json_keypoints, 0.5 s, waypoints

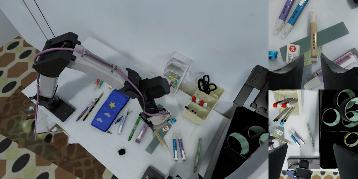R 281 -354 318, 49 -1 -87, 1 -100 1, 87. L 174 -151 51, -32 -72 -61, -90 43 -5, 30. Camera -36 -187 717, 40 28 -87, 58 -82 0
{"right": {"points": [221.8, -352.9, 422.1, 280.1, -300.2, 316.9, 281.2, -407.2, 318.3]}, "left": {"points": [211.7, -63.8, 125.2, 151.3, -139.7, 50.3, 196.3, -161.5, 52.7]}}

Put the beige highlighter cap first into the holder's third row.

{"right": {"points": [221.8, -352.9, 422.2, 280.3, -300.2, 317.0, 281.4, -407.2, 318.4]}, "left": {"points": [212.1, -66.2, 101.1, 150.3, -138.6, 23.8, 195.7, -160.3, 24.1]}}
